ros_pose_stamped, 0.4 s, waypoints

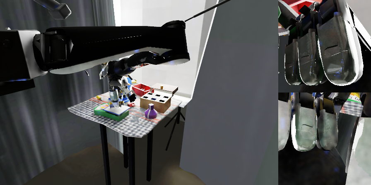R 322 -43 61, -40 48 -78, -83 -55 9, 9, tips 52 90 63, 57 58 69, 21 78 1, 33 77 -15, 45 76 -30. L 543 152 89, -26 -79 -56, 96 -17 -21, 12, tips 29 -98 67, 31 -62 74, 12 -85 1, 27 -83 -11, 43 -81 -24. Camera -200 -564 416, 75 55 -37, 59 -81 0
right_pose: {position: {x: 0.3223, y: -0.0432, z: 0.0612}, orientation: {x: -0.824, y: 0.460, z: 0.308, w: 0.119}}
right_gripper: {position: 0.0095}
right_thumb: {thumb_x: 0.0523, thumb_y: 0.0903, thumb_z: 0.0631}
right_index: {index_x: 0.0572, index_y: 0.0580, index_z: 0.0692}
right_middle: {middle_x: 0.0214, middle_y: 0.0784, middle_z: 0.0013}
right_ring: {ring_x: 0.0331, ring_y: 0.0766, ring_z: -0.0146}
right_little: {little_x: 0.0455, little_y: 0.0760, little_z: -0.0303}
left_pose: {position: {x: 0.5426, y: 0.1516, z: 0.0892}, orientation: {x: 0.644, y: 0.603, z: -0.413, w: 0.225}}
left_gripper: {position: 0.0123}
left_thumb: {thumb_x: 0.0285, thumb_y: -0.0984, thumb_z: 0.0671}
left_index: {index_x: 0.0307, index_y: -0.0617, index_z: 0.0738}
left_middle: {middle_x: 0.0117, middle_y: -0.0848, middle_z: 0.0012}
left_ring: {ring_x: 0.0275, ring_y: -0.0831, ring_z: -0.0113}
left_little: {little_x: 0.0434, little_y: -0.0813, little_z: -0.0238}

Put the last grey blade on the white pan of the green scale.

right_pose: {position: {x: 0.3215, y: -0.0441, z: 0.0551}, orientation: {x: -0.825, y: 0.460, z: 0.308, w: 0.117}}
right_gripper: {position: 0.0350}
right_thumb: {thumb_x: 0.0523, thumb_y: 0.0997, thumb_z: 0.0656}
right_index: {index_x: 0.0580, index_y: 0.0504, index_z: 0.0722}
left_pose: {position: {x: 0.5426, y: 0.1516, z: 0.0891}, orientation: {x: 0.644, y: 0.603, z: -0.413, w: 0.225}}
left_gripper: {position: 0.0000}
left_thumb: {thumb_x: 0.0284, thumb_y: -0.0988, thumb_z: 0.0672}
left_index: {index_x: 0.0307, index_y: -0.0624, index_z: 0.0735}
left_little: {little_x: 0.0433, little_y: -0.0812, little_z: -0.0238}
